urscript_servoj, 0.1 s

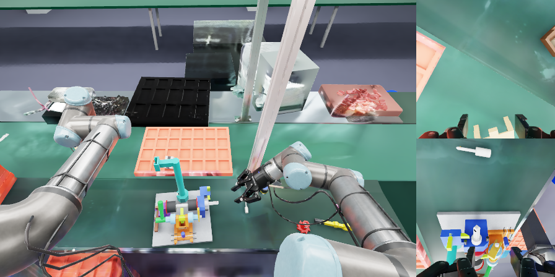R joints 79 -91 120 -94 -51 -121, 388 -77 163, -20 69 -70, -97 -21 7, 50. L joints 95 -82 98 -116 -77 -28, 564 545 242, 16 25 -95, -57 82 12, 65. Camera -59 10 974, 68 4 -73, 5 -100 0
servoj([1.3720, -1.5898, 2.0999, -1.6337, -0.8883, -2.1142]) # right
rq_move(109) # right
servoj([1.6526, -1.4351, 1.7023, -2.0234, -1.3355, -0.4885]) # left
rq_move(67) # left

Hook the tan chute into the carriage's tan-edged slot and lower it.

rq_move(110) # right
servoj([1.6816, -1.3927, 1.6785, -2.0715, -1.3297, -0.4751]) # left
rq_move(68) # left
